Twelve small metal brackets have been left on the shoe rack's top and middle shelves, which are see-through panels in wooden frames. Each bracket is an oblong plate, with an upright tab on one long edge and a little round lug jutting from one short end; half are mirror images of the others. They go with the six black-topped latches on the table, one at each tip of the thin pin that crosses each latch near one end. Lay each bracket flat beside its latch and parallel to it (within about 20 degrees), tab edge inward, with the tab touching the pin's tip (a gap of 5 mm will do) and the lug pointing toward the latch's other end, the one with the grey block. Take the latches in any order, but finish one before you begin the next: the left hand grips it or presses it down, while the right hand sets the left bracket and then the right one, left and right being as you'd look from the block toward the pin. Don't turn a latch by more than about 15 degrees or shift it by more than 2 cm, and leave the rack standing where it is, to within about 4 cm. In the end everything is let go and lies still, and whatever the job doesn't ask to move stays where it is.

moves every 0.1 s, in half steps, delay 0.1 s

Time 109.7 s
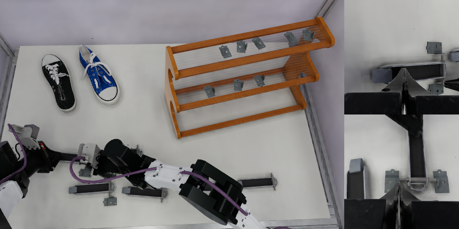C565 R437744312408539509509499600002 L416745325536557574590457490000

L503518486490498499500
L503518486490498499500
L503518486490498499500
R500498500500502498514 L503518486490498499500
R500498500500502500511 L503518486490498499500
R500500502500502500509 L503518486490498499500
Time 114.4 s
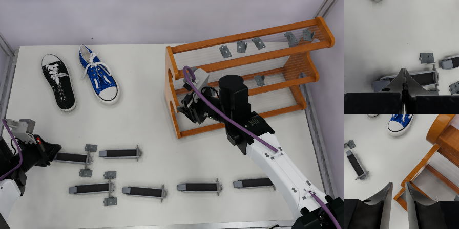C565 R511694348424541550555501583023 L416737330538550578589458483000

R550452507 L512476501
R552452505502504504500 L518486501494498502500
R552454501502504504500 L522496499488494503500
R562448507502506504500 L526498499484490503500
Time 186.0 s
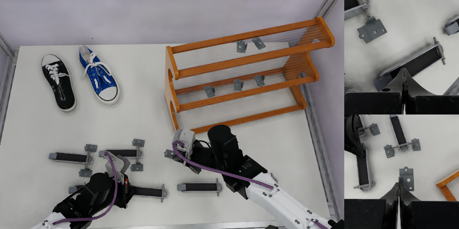C565 R506718314415546525527498596002 L480745297562558553578458454000

R481564453492478498499 L493514490494500506500
R484554461494480500499 L493514490494500506500
R486542469496482500499 L493514490494500506500
R488546469494482500499 L490514491494500506500
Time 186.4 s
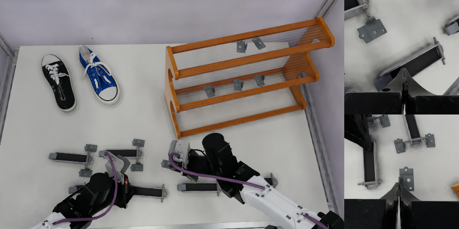C565 R504726309414548518521500598002 L480745297562558553578458454000

R490546467492484498499 L490514491494500506500
R492542469492486498499 L492514492494500506500
R493532474494488500499 L493514490494500506500
R493530476494488500499 L493514490494500506500
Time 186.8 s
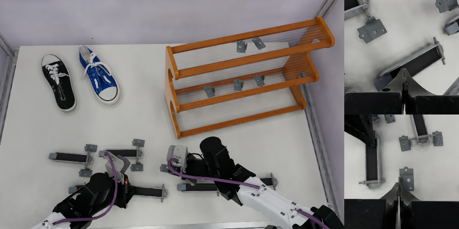C565 R504731307414548515517500598002 L480745297562558553578458454000

R495530478494488500499 L493514490494500506500
R495534476492488498499 L490514491494500506500
R495538474492488498499 L490514491494500506500
R495534476492488498499 L492514492494500506500
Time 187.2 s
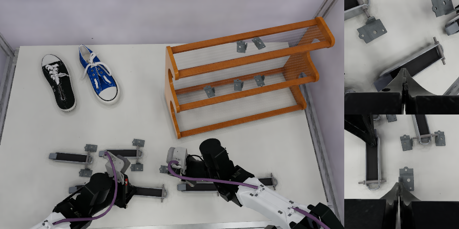C565 R503732306413547515516500599002 L480745297562558553578458454000

R497530476492490498499 L493514490494500506500
R497522480494490498499 L493514490494500506500
R497520480494490498499 L493514490494500506500
R497520480492490498499 L492514492494500506500
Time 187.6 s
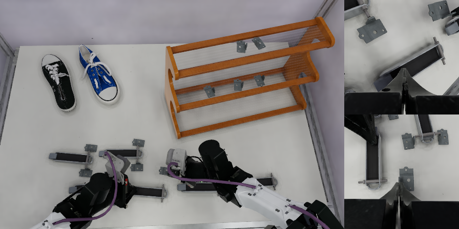C565 R503734306413548514516500599002 L480745297562558553578458454000

R499520480492490498499 L490514491494500506500
R499518482492492498499 L490514491494500506500
R501512486494494498499 L493514490494500506500
R501506490 L493514490494500506500
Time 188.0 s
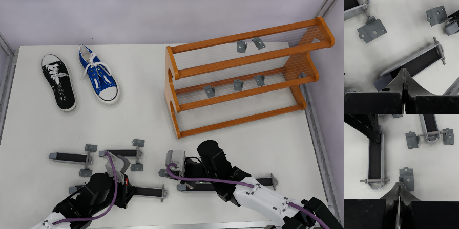C565 R503736304413548511513501599002 L480745297562558553578458454000

R502506492 L493514490494500506500
R502506496 L490514491494500506500
R502504498 L490514491494500506500
R502504498 L492514492494500506500
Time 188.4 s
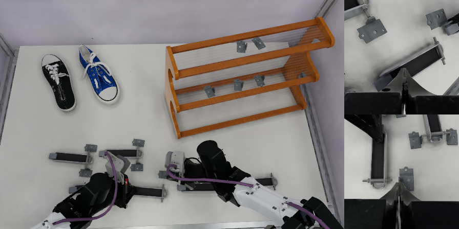C565 R503736303413548509511502599002 L480745297562558553578458454000

L493514490494500506500
L493514490494500506500
L493514490494500506500
L490514491494500506500
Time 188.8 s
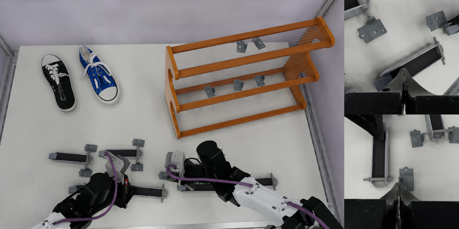C565 R503737303413549508511503599002 L480745297562558553578458454000

R497516510504502502499 L490514491494500506500
R495530516 L492514492494500506500
R495532518 L493514490494500506500
R495528514 L493514490494500506500
R493512512508500504499 L493514490494500506500
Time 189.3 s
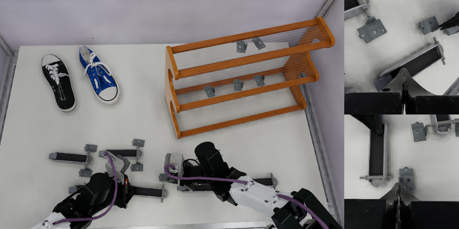C565 R503742302414551507511506599002 L480745297562558553578458454000

R491506510508500506499 L490514491494500506500
R492504508506500504499 L490514491494500506500
R492504506506500504499 L492514492494500506500
R492500504 L493514490494500506500
